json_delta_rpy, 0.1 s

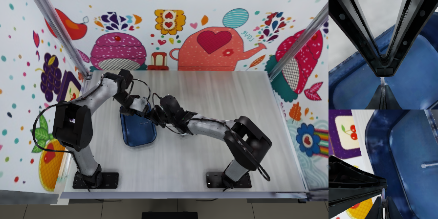R 275 75 122, 30 78 -55, -19 -52 -83, 6. L 290 108 110, -21 -48 -85, -92 38 1, 2. Camera -90 0 901, 46 -1 -89, 0 -100 1

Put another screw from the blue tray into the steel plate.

{"right": {"position": {"x": -0.5, "y": -0.5, "z": -1.0}, "grip": 0.00}, "left": {"grip": 0.14}}
